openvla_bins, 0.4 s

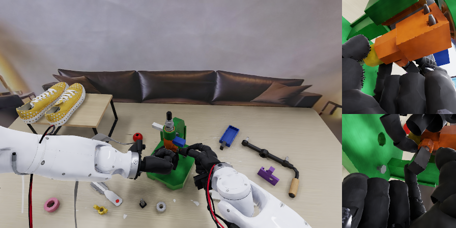R 48 134 654, -88 -34 33, -27 -19 -94, 34, tips -46 -124 197, -25 -162 197, -42 -128 96, -29 -131 86, -8 -124 83. L -4 136 688, 27 -28 92, 95 20 -22, 24, tips -14 136 199, -9 163 184, -28 134 93, -16 135 89, 2 128 78. Camera 686, -1 -73 -69

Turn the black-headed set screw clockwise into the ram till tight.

128 128 128 128 128 128 100 128 128 128 128 128 128 128 128 128 128 128 128 128 128 128 128 127 128 128 128 128 108 122 122 130 125 134 132 128 128 128 128 128 128 128 128 128
